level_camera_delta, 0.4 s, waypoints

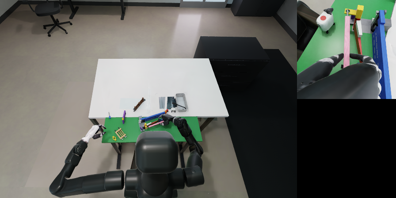R 99 1171 537, -58 78 -22, -39 -3 92, 11, tips 3 95 165, 2 129 183, -10 96 122, -27 101 119, -48 106 117. L -322 1080 434, 77 59 24, -1 -36 93, 20, tips -4 104 163, -3 145 171, 7 110 114, 24 113 115, 42 111 114. Camera 1249, 1 83 56, 100 -1 0

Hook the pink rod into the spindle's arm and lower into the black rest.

R500501499499500500514t500497501i500503501 L500500500500500500505t500500500i500500500
